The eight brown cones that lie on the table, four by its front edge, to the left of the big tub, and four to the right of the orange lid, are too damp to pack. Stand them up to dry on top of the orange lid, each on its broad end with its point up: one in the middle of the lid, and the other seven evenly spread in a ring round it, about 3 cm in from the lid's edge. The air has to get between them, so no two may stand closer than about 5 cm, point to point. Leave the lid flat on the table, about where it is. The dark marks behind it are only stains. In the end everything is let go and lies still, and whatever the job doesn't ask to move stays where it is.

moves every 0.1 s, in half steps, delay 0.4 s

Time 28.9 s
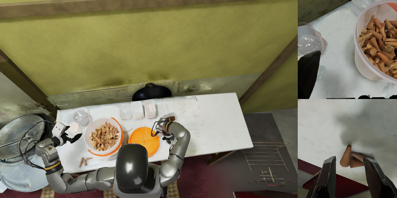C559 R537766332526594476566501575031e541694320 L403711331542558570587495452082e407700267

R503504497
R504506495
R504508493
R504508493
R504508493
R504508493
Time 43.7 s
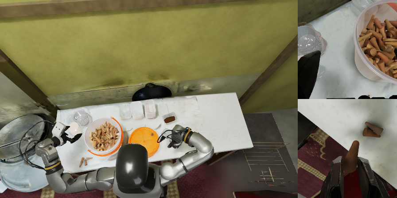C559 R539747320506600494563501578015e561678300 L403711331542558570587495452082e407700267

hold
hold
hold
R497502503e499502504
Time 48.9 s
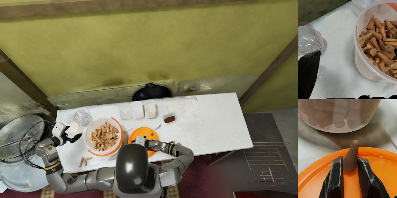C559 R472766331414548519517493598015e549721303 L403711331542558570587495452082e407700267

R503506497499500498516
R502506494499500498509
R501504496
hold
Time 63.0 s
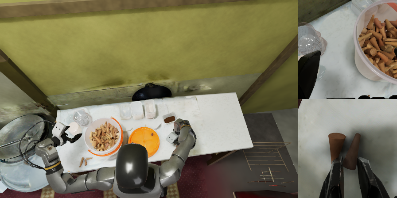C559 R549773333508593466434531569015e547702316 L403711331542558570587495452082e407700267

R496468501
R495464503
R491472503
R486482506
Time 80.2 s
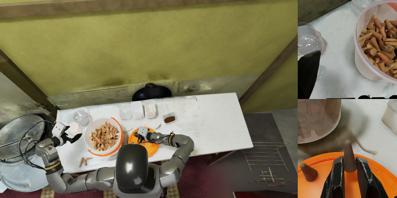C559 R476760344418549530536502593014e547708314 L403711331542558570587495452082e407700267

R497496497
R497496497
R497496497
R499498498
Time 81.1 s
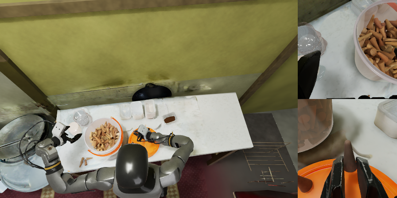C559 R476759346418546534541504591014e547709313 L403711331542558570587495452082e407700267

R493522502502500499500
R492528506
R499526504505500497500
R504526499
R507524496
R506522495
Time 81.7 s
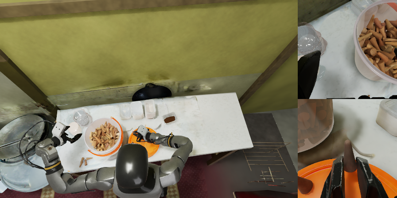C559 R475761346418546534541505591014e546711313 L403711331542558570587495452082e407700267

R504518495
R504516495
R504512495
R501510496
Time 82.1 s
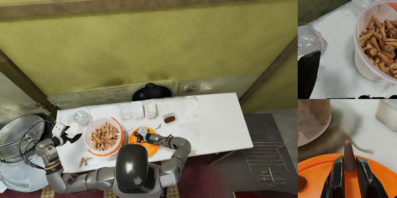C559 R475764346419546536542504591014e545714312 L403711331542558570587495452082e407700267

R499508496
R499508496
R500506494501496498518
R500506494501496496518
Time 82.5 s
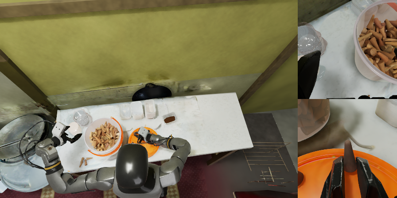C559 R476766346419546536542503591014e544715312 L403711331542558570587495452082e407700267

R501506496501498498510
hold
hold
hold
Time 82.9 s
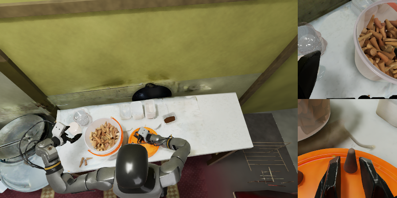C559 R476767346418546535541503591025e544715312 L403711331542558570587495452082e407700267

hold
R498480499
R500460500
R513434491
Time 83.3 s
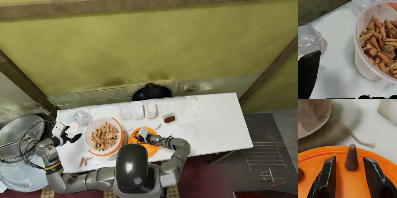C559 R476767346419546535541503591031e545715312 L403711331542558570587495452082e407700267

R527422485
R533416479
R529416473
R514446479
R502476486
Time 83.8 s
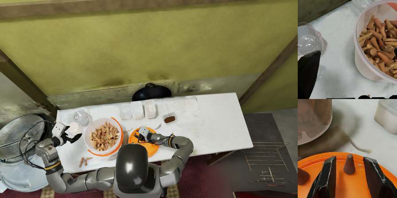C559 R478760346419547535540501592031e548709312 L403711331542558570587495452082e407700267

R493492494
R498494501
R499494504
R499494504
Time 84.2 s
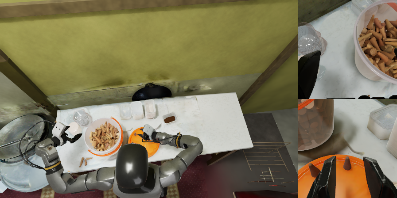C559 R484748343419547535541502591031e556699310 L403711331542558570587495452082e407700267

R499494504
R499496502
hold
hold
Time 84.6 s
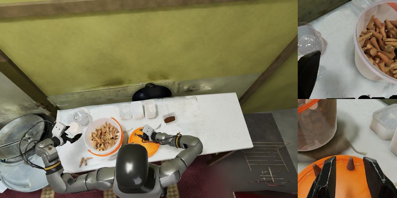C559 R483748342419547534540503592031e556699310 L403711331542558570587495452082e407700267

hold
R510504507504500495500e502496499
R533518522512504481500e505492497
R567532547526508462500e507484496
R609542570540512443500e511478493
R647542589549514427500e514472489
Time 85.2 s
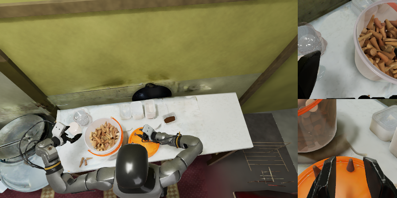C559 R483747343418546535540503591031e556699310 L403711331542558570587495452082e407700267

R675528598554518416500e515472486
R695504602558520411500e515470484
R703478596558522409500e514472481
R695458581555520414500e512474481
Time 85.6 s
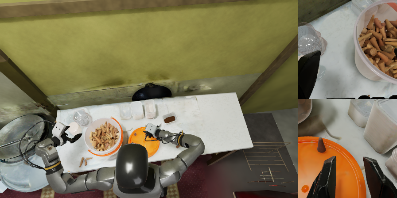C559 R493750350429555545543483589031e557696309 L403711331542558570587495452082e407700267

R674446562546518424500e511478483
R639446545537514438500e508484486
R592460527523508457500e505490491
R549482512511504476500e501496496
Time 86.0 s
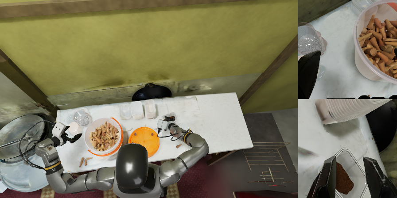C559 R525751368467561572531436570031e560690306 L403711331542558570587495452082e407700267

R524494505505502489500
R514498502
R512500501
R512502501
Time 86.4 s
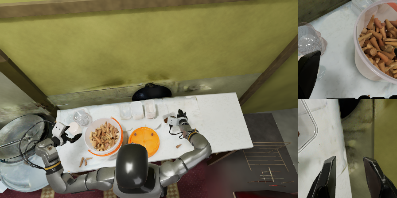C559 R549742377495549587507413549031e561687303 L403711331542558570587495452082e407700267

R512500501
R508502500
hold
hold
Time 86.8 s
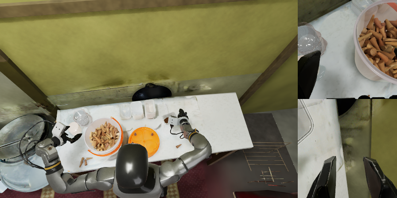C559 R551741377496548588505413548031e561687303 L403711331542558570587495452082e407700267

R502502499e500500500
R508502500500500494500e500500500
R516500503503498488500e500502500
R525498505506498479500e499504502
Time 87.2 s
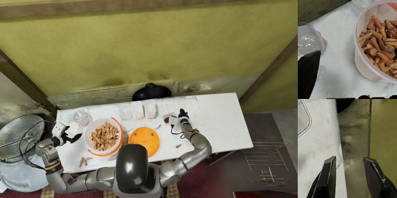C559 R552741377497547588504412548031e561687303 L403711331542558570587495452082e407700267

R531496507509496471500e499504502
R537494509511494464500e499506504
R543492511512494458500e499508504
R545488511514490452500e499508504
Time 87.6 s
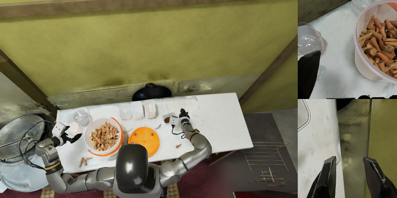C559 R554741378499547589500411547031e561687303 L403711331542558570587495452082e407700267

R543482511518488447500e499508504
R540478512520484441500e499508504
R535476510519480437500e499510504
R526472510520476433500e499510504
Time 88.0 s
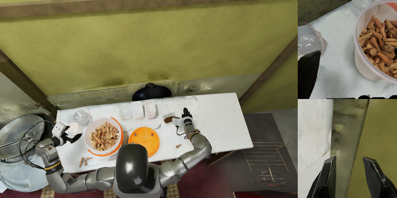C559 R560740379504540591479411540031e561688304 L403711331542558570587495452082e407700267

R516472509520470431500e499510504
R503474505519464428500e497512503
R491478502517460428500e497512503
R480484496517456428500e497512503
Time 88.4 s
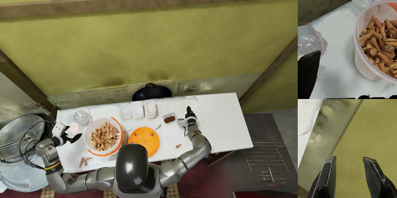C559 R566737381505528596446420526031e561690304 L403711331542558570587495452082e407700267

R467494490515450427500e497514503
R459506484511444428500e497514503
R451518475506440429500e498514501
R448530466503438432500e498514501
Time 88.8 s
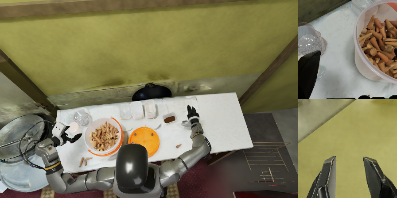C559 R566733382491517598415448501031e560692305 L403711331542558570587495452082e407700267

R447542453501434434500e498514501
R450554443496432436500e498514501
R457562433493432439500e498514501
R466568423487432444500e498512501
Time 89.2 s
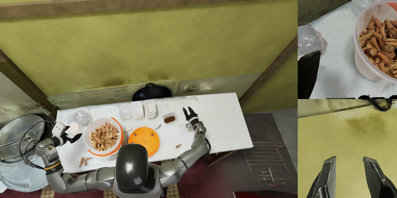C559 R558734380464520591407486467031e560695305 L403711331542558570587495452082e407700267

R475572415484434447500e498512501
R487574409481436451500e498512499
R499572406478438454500e498512499
R509566405477440458500e498512499
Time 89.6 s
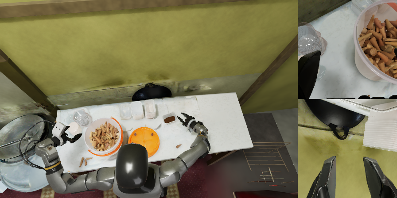C559 R548743369440539570430515431031e560697306 L403711331542558570587495452082e407700267

R519558408476444460500e498510499
R526552412477450464500e498508499
R529544417476456468500e498508499
R531536424477462472500e498508499
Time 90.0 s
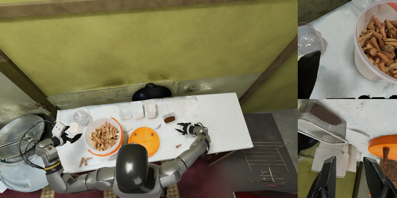C559 R545755353432564537468520407031e559699306 L403711331542558570587495452082e407700267

R533528432480466477500e501508498
R530522446483474480500e499508498
R524514461487480486500e500506500
R518508474493488489500e500502500
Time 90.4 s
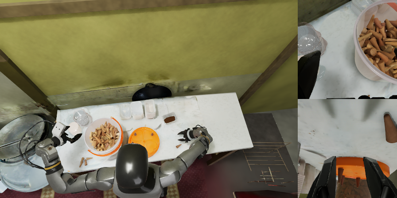C559 R548764339440579508500510401031e559701306 L403711331542558570587495452082e407700267

R512504489497494495500e500500500
R509502492
R506500500
R504498501
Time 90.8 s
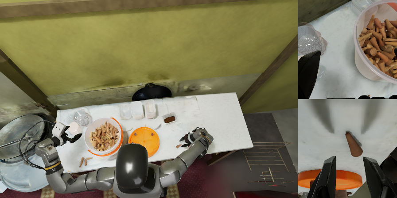C559 R551767331447584492515500401031e559702306 L403711331542558570587495452082e407700267

R504500501
R505500497
hold
hold
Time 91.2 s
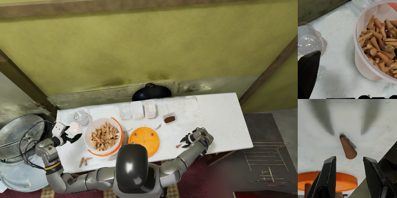C559 R552767329449585489519499402031e558702306 L403711331542558570587495452082e407700267

hold
hold
hold
R490506497501500498507
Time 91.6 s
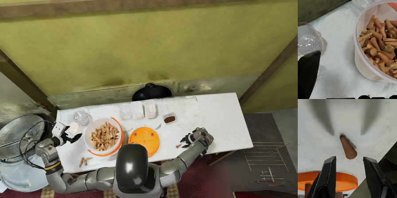C559 R552767329449585489518499402031e558702306 L403711331542558570587495452082e407700267

R478510496501498498507
R479512487
R484520485494498498500
R485526487
R483526493
R484524491
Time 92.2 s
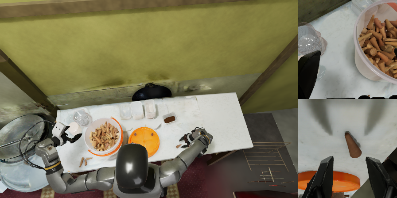C559 R550768330449586491518501402037e558700307 L403711331542558570587495452082e407700267

R489518495
R491516495
R493512496498498499495
R493510496498498499495
